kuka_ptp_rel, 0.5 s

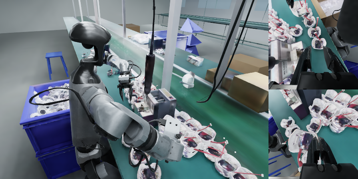R joints -47 -113 82 -9 79 -11 49, 212 -238 119, 36 64 -68, 77 -62 -18, 4. L joints -85 87 -68 -42 -57 25 -50, 164 36 162, -17 -68 -71, -94 34 -9, 31. Camera -50 -572 583, 34 80 -50, 92 -39 0

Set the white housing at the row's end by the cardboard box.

R: PTP_REL {A1 2.37, A2 2.76, A3 3.92, A4 10.52, A5 4.73, A6 -6.62, A7 6.75}
R: GRIP(0.0)
L: PTP_REL {A1 1.22, A2 1.93, A3 -0.39, A4 2.63, A5 0.97, A6 -3.02, A7 -3.47}
L: GRIP(32.0)
